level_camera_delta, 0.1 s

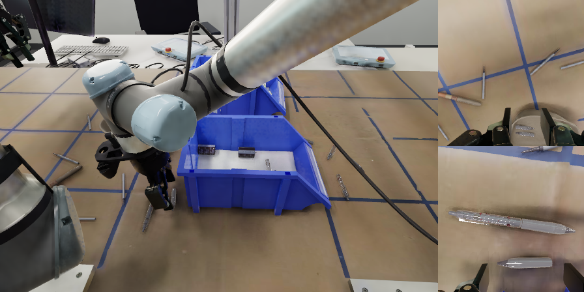R -125 479 366, 17 98 2, -8 -1 100, 79. L -508 254 626, 23 97 -2, 31 -6 95, 34. Camera 508, -1 67 74, 100 2 0

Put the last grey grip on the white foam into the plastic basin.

R503516501500500500501 L500500500500500500499
